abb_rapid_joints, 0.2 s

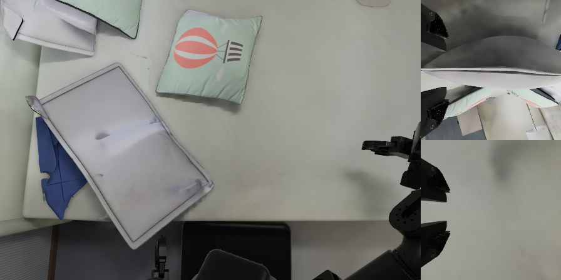R joints 55 -137 -8 -50 50 -65 -41, 453 -481 226, 9 35 -93, 22 90 36, 28. L joints 83 44 -29 -133 90 -65 -28, 100 288 157, 94 11 -33, 35 -34 87, 53. Camera 304 1 1337, 16 9 -98, 2 -100 -8
T_ROB_R: MoveAbsJ [55.1,-137.0,-8.2,-50.2,50.4,-65.0,-40.9], vmax, fine, tool0;
T_ROB_R: g_MoveTo 28.0;
T_ROB_L: MoveAbsJ [82.5,43.5,-29.0,-133.4,90.2,-64.5,-28.3], vmax, fine, tool0;
T_ROB_L: g_MoveTo 53.0;

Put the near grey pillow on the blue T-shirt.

T_ROB_R: g_MoveTo 28.4;
T_ROB_L: MoveAbsJ [82.1,43.7,-28.9,-133.3,90.2,-64.2,-28.1], vmax, fine, tool0;
T_ROB_L: g_MoveTo 53.8;
